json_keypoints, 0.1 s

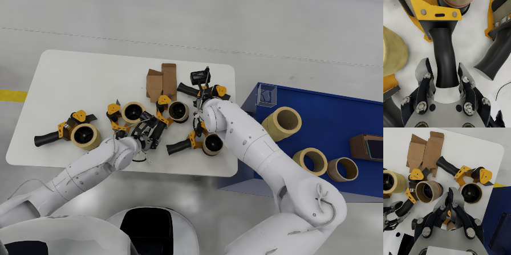R 548 -310 183, 64 16 -75, 22 -98 -1, 0. L 430 -121 39, 47 -46 -76, -59 -80 12, 54. Camera 154 -205 934, 34 -8 -94, -3 -100 8
{"right": {"points": [470.6, -329.2, 272.5, 545.6, -300.7, 182.7, 550.0, -320.2, 182.4]}, "left": {"points": [374.3, -66.1, 129.7, 408.4, -150.4, 43.2, 451.9, -91.2, 34.3]}}

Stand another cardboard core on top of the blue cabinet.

{"right": {"points": [465.1, -314.6, 265.4, 540.2, -276.7, 177.0, 551.7, -319.1, 179.6]}, "left": {"points": [374.3, -66.2, 129.8, 420.4, -134.0, 40.6, 439.8, -107.6, 36.7]}}
